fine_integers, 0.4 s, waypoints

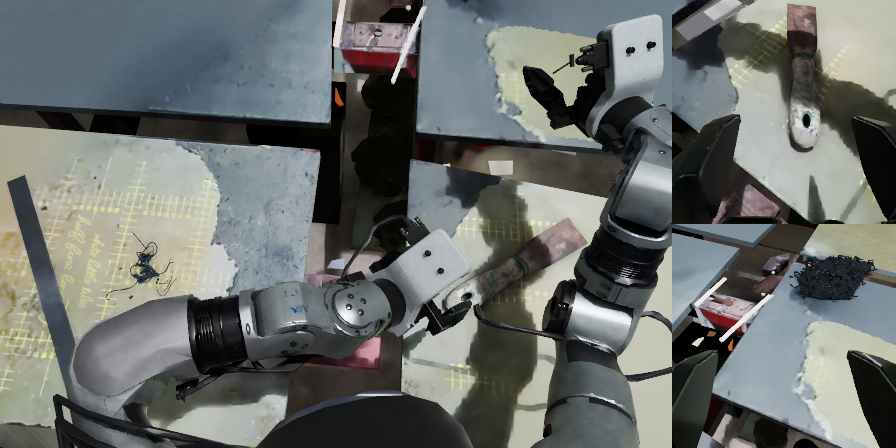R 402 -327 211, 93 3 -36, 2 -100 -1, 69. L 219 -148 114, 18 -79 -58, -97 -26 5, 64. Camera 110 12 657, 36 -9 -93, -26 -97 0
40174,-32740,21058,-25700,-246,-17714,6936,21924,-14754,11433,18923,-14146,9248,6442

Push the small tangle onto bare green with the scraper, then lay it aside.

done
